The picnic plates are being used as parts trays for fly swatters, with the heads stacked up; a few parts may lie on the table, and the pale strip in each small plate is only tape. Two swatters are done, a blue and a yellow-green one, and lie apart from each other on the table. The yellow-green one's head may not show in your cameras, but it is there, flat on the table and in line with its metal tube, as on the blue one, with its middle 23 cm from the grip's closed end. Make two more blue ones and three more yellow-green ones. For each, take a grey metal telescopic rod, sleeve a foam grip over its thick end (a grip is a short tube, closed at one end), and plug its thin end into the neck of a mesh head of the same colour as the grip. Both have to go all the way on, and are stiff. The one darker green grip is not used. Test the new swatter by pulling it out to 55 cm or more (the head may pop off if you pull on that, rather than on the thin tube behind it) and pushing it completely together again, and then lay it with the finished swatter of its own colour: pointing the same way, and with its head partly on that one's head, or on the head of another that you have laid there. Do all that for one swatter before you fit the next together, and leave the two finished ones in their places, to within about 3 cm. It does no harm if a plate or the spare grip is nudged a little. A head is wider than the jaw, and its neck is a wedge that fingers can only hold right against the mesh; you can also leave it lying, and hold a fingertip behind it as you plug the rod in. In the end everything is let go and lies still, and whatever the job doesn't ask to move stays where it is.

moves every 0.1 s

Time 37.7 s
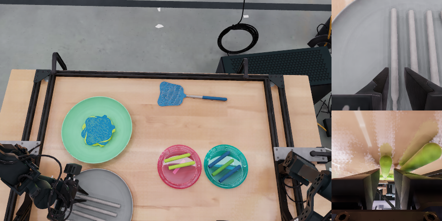C568 R525750229420560500498498400021 L431743269564576485476502403017

hold
hold
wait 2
R500492499
R500484500
R502475511500497499500
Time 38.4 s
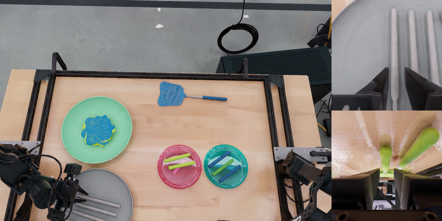C568 R525746230420560500499498400021 L431743269564576485476502403017

R505472522500494499500
R510481544501489498500
R513490559502485497500
R518495565503482496500
R521495565502481496500
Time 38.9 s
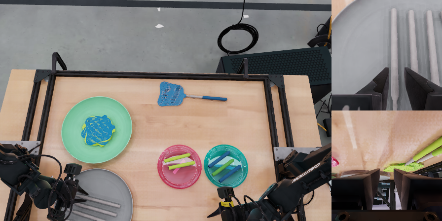C568 R532738254425564483521498402021 L431743269564576485476502403017

R526496565503481496500
R528495564503481497500
R531496560503481497500
R532497560503481496500
R525506542502486497500
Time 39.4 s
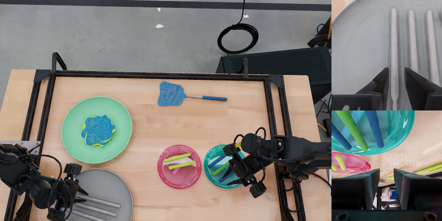C568 R547736283439569462550498414021 L431743269564576485476502403017

R516514527501491499500
R507519512501496499500
R502517504
R500510499
R500503500
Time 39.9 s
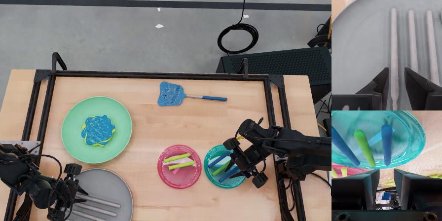C568 R550742288441570459555498417021 L431743269564576485476502403017

hold
hold
hold
hold
R501504500 L500505499
R502509501 L500509500
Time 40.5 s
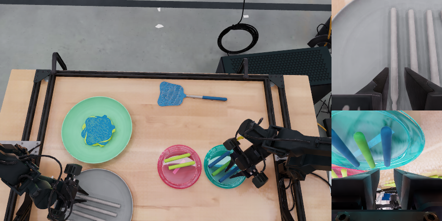C568 R550743288442570459555497416021 L431744268564575485475502403017

R503516501 L500516501
R503519501 L500520501
R503515500 L499516500
R501509499 L499510500
R500504500500500500479 L500504500500500500483
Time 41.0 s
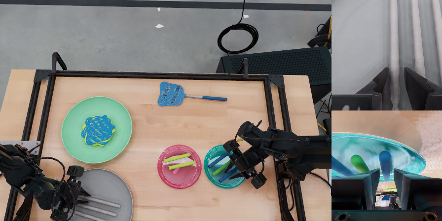C568 R551750288441570459555498417017 L431750268564575485475501403013

R500502500500500500479 L500502501500500500483
R501501500500500500489 L498502502501500501492
R501501499500500500489 L499502502501500500492
R501501500500500500489 L499501501500500500492
L499501501
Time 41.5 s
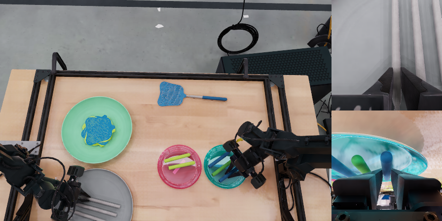C568 R551750288441570459555498417012 L431750268565575484476501403009

L499502501
L499502501
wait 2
L499501501
hold
R501491500 L499495501
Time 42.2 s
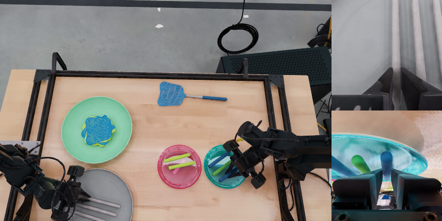C568 R551749288441570460555498416012 L431750268565575485476501403009

R500482500 L499489501
R487470499500504500490 L502475501
R474461499500508501490 L505465503500499499492
R453462500499515501490 L511463515500495499492
R439467499499520501490 L516462524499493499492
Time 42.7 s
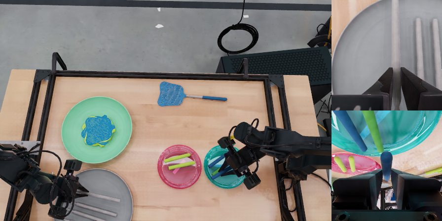C568 R539736288437571468543497410012 L433737273564576488480502402009

R430468499499522502490 L519463532500491499492
R430469499499522502490 L519463533500492499492
R430469499499522502490 L520465534500491499492
R431470500499523501490 L519466533500492499492
R436473501499519501490 L521476523500494499492
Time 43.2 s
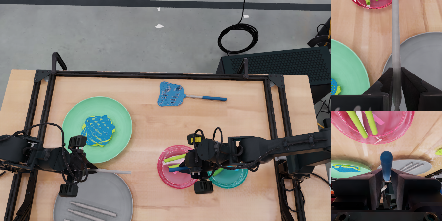C568 R505722289429571495505498400012 L443721288565576497494501400009

R443477501499515501490 L522484513500496499492
R461487500499508501490 L517493504
R476494500500503501490 L512496501
R490498499 L506498500
R495497499 L503497500
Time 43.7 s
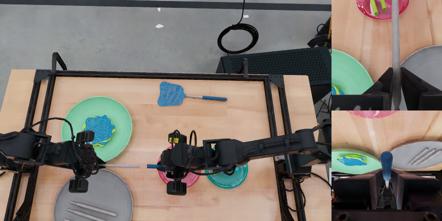C568 R491719290429571502495498400012 L449719291565576499497502400009

R498498499 L501497499
R499498499 L501498500
R499498499 L501498500
R499498500 L501498500
R499498499
hold
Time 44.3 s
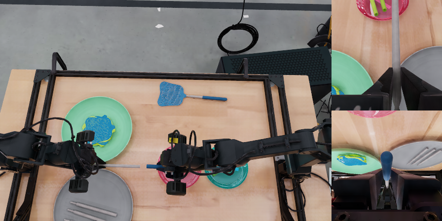C568 R490718290429570502495498400012 L449719291565576499497502400009

R499498500
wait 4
R499500500
R498501500
R496503500
R494503500
R493503501
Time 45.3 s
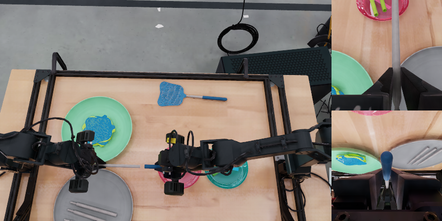C568 R488719290429570502495498400012 L449719291565576499497502400009

R492502500
R492501500
R492500500
R492499500 L502500500
R493500500 L504500500
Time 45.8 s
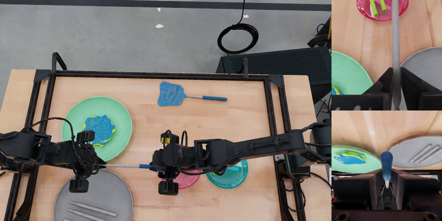C568 R485719290429570502495498400012 L450719290565576499497502400009

R496499500 L504500500
R498500501 L504500500
L502500500
hold
hold
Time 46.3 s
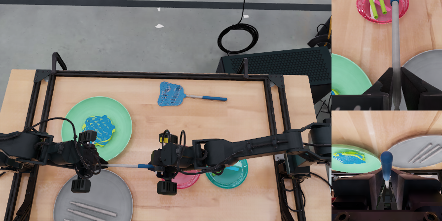C568 R484719290429570502495498400012 L451718291565576499497502400009

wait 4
R498500500500500501490 L502501500500500499492
R496500499500500502490 L505501500500500498492
R493500500500500503490 L508501500499500497492
R491500500500500504490 L510500500499500497492
R491500500 L509499500
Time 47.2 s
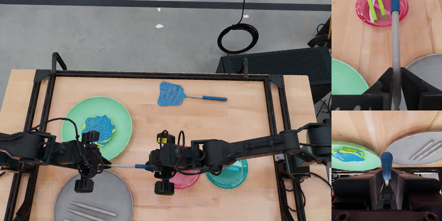C568 R481720290426568502496498400012 L453719290567574498497501400009

R493499500 L507499500
R493498500 L507498500
R493498500 L508497500
R492497500500500502490 L508498500
R493496500 L507498500500500498492
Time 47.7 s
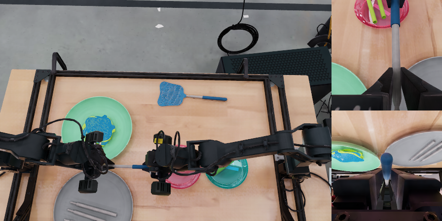C568 R479720290426568502496498400012 L456720290567574498497501400009

R493494500 L506496499
R495497501 L505497500
R494497500 L506497500
R495497500 L506497500
R494496501 L506497500
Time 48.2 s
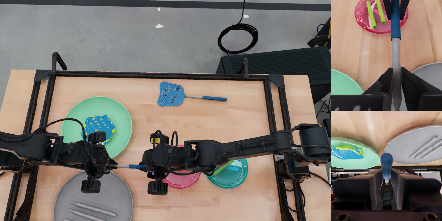C568 R476720290426567502496498400012 L458719290568573498497501400009

R494497500 L506497500
R494496500 L506497500
R495497500500500502490 L506497500
R494497499 L506497500
R495497500 L506497500
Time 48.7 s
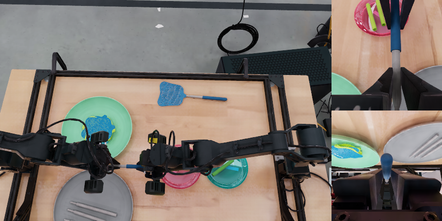C568 R474720290425567502496498400012 L460719290568573498497501400009

R494496500 L506497500
R494496500 L506497500
R494497500 L506497500
R495496500 L505497500
R495495500 L506495499
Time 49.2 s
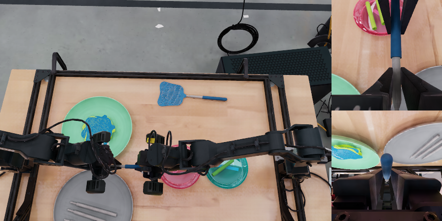C568 R473720290427568502496498400012 L461720290566575499497501400009

R495494500 L505495500
R496494500 L505494500
R496494500499500503490 L505493500
R496494500499500503490 L504494500
R496495500 L504494500
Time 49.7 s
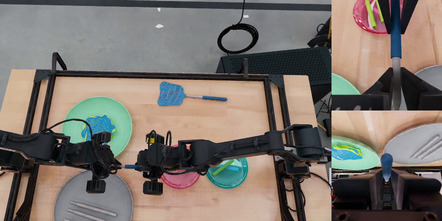C568 R473721290427568501496498400012 L461721290566575498497501400009

R497494500 L505494500
R496493501 L505494499
R496494500 L504494500
R496493500 L504494500
R497493500 L503494499
R499493500 L502494499
R500495500 L501495500500500498516
R500495500 L501495500500500498516
R499496501 L496489501500500498513
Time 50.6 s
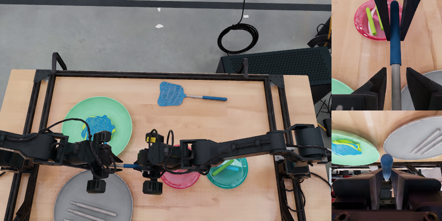C568 R472718290424565501496497400012 L462718290569573498497501400023

L488488501
R510501500 L484492516500498508517
R519503500 L483497530500496516517
R536508499 L484511548500494525540
R547511499 L486525560499493532531
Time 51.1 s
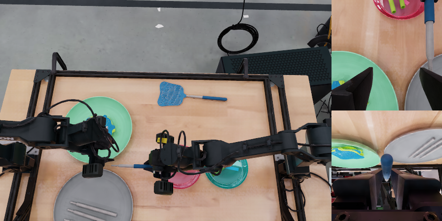C568 R483720290424565501496497400012 L455718304548588502503501400059

R553512499500500501490 L485531566498492535519
R554512499 L483530565497492535500
R552511499 L485530552497494528500
R549510499 L487531540497495522500
R533506500 L494526521499498511500
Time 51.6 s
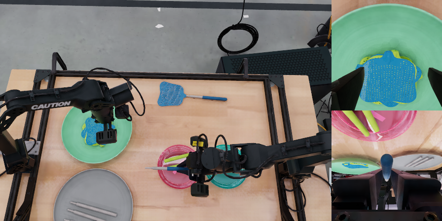C568 R508725289423564502496498400012 L448733330501600500513500401070

R519504500 L498519508500499504500
R506500500 L500509500
R502501500 L500502500
hold
hold
hold
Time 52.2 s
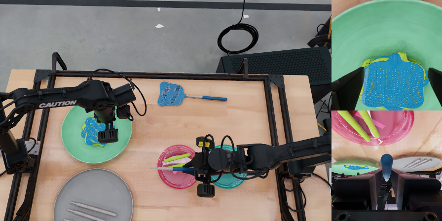C568 R511726289423564502496498400012 L448737331499600500513501401070

L501504500500500498488
L502508500501500495488
L503514500501500493471
L505517501501500492477
L503515500501501495486
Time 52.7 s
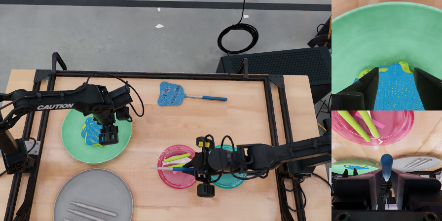C568 R511726289423564502496498400012 L449742331508600502514501401038

L501512500
L500508500
L498505500
L497503499
L498501500
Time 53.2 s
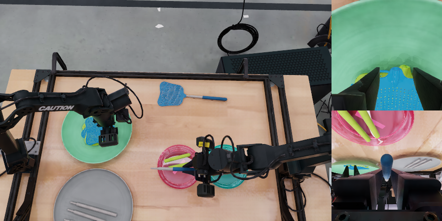C568 R511726289423564502496498400012 L449745331509600502513501401036

L499500500500500499464
L500500499500500499464
L500501500500500500476
hold
hold
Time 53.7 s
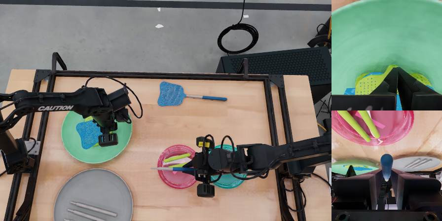C568 R511726289423564502496498400012 L449745331509600502513501401000

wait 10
L500497500
L500494500
L498490500499497501514
L496488500499494502513
L493488500499491503535
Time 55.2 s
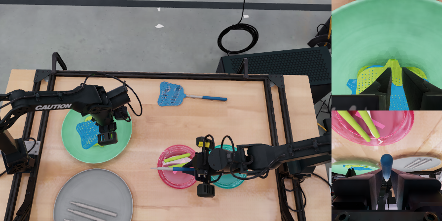C568 R511726289423564502496498400012 L447742331507600501518500402017

L491491499499489505526
L491492499498488505540
L491492500498488505527
L493494500499491503523
L495495501500494502509
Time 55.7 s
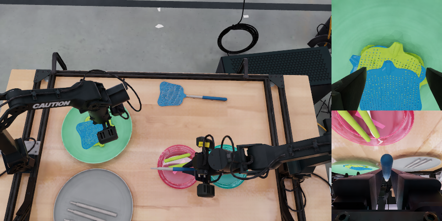C568 R511726289423564502496498400012 L444738331500600500535500407067

L498498500500497501505
hold
hold
hold
hold
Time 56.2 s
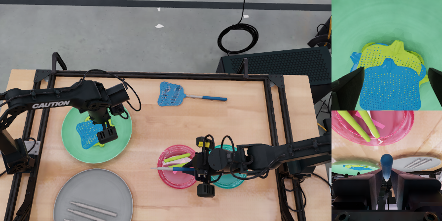C568 R511726289423564502496498400012 L443738331499600500537501407070

L499504502500499498487
L499508503501498497487
L497514504502497496472
L497516504502497495479
L498514502501498496488
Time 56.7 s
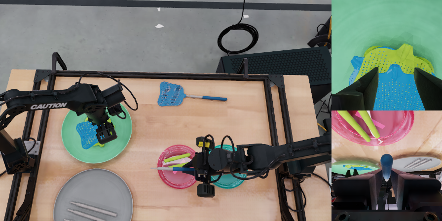C568 R511726289423564502496498400012 L442743333505600503540501409038

L500510501
L500507500
L500506500
L500504500
L500501499
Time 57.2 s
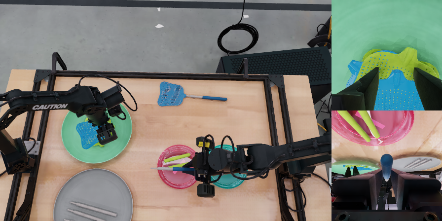C568 R511726289423564502496498400012 L442746333506600503541501409038

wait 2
L499501499
hold
L498501498
L498500498
L497501498500500500492
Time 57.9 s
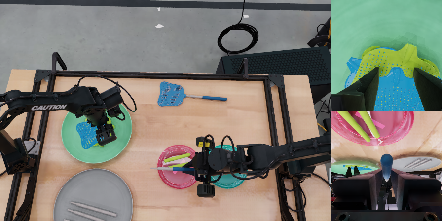C568 R511726289423564502496498400012 L441746332506600503541500409036

L497501499500500501492
L497501499500500501491
L498500499500500500495
L497501499500500500494
L498500498500500500494
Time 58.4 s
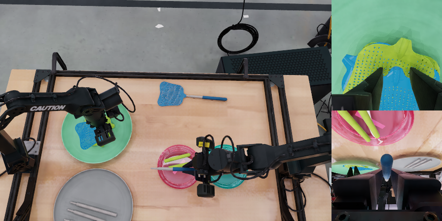C568 R511726289423564502496498400012 L440746332506600503541500409029

L499500499500500500494
L499501500500500500505
hold
hold
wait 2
L500496500
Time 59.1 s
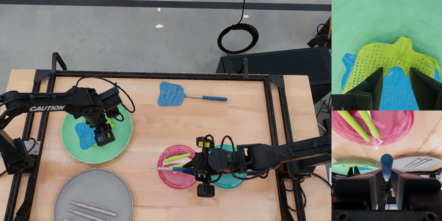C568 R511726289423564502496498400012 L440746331506600503541500409029

L499493499
L501483498
L503476497
L512474488500504500500
L520477479500508501500
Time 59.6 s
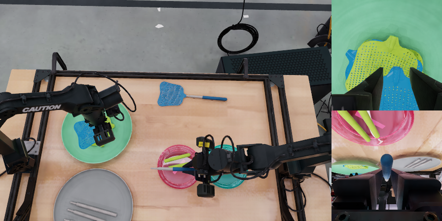C568 R511726289423564502496498400012 L443736328506600503537500407029

R500499500 L528481469500511501500
R499499499 L531484464499512501500
R491496499 L532486461499513501500
R484494499500500499490 L531486460500513501500
R479493499 L529486459500513502500
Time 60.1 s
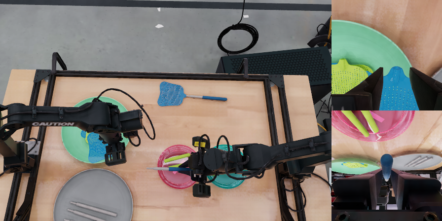C568 R507724289423564502496498400012 L458729309504600501516500401029

R478495499500500498490 L529485458500512501500
R483497500 L526487459500512501500
R489498500 L525487459500512501500
R495500500 L518490469500509501500
L512493479500506501500
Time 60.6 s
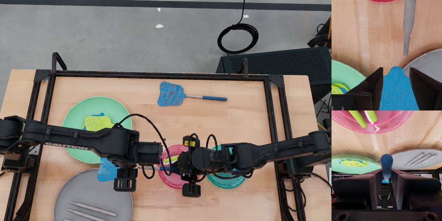C568 R500723289424565502495497400012 L469723291503600500497500400029

L505497491
L502499498
hold
hold
hold
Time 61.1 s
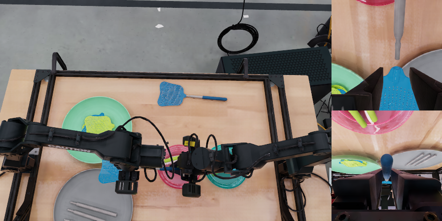C568 R500723289424565502495498400012 L470723290502600500495500400029

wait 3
R500500499
R500498500500500498490
R498498500
R495497499500500498490
R494499500
R493499500
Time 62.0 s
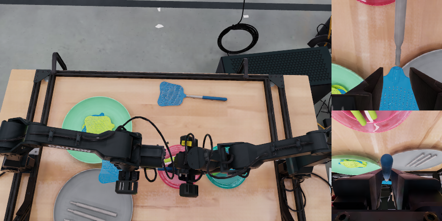C568 R499722289426568502495498400012 L470723290502600500495500400029

R495500501
R495499500
R497499500
hold
hold
